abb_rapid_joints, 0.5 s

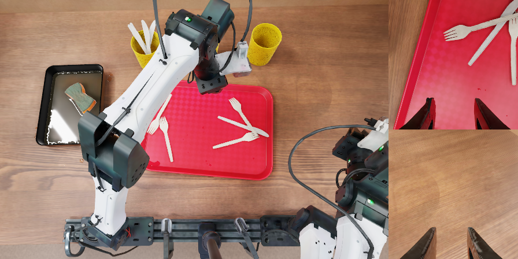R joints -31 37 22 -15 -4 -2, 232 -378 162, 76 -40 -51, -47 -88 -1, 26. L joints -33 123 122 -77 11 43, 367 -26 172, 5 -27 -96, -98 -22 1, 35. Camera 55 30 790, 29 0 -96, -2 -100 -1
T_ROB_R: MoveAbsJ [-30.9,37.3,21.6,-15.5,-3.6,-2.1], vmax, fine, tool0;
T_ROB_R: g_MoveTo 26.2;
T_ROB_L: MoveAbsJ [-32.9,123.4,121.7,-77.0,10.7,43.1], vmax, fine, tool0;
T_ROB_L: g_MoveTo 34.7;

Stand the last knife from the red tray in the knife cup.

T_ROB_R: g_MoveTo 25.8;
T_ROB_L: MoveAbsJ [-41.2,132.8,129.1,-81.0,6.8,51.5], vmax, fine, tool0;
T_ROB_L: g_MoveTo 34.8;
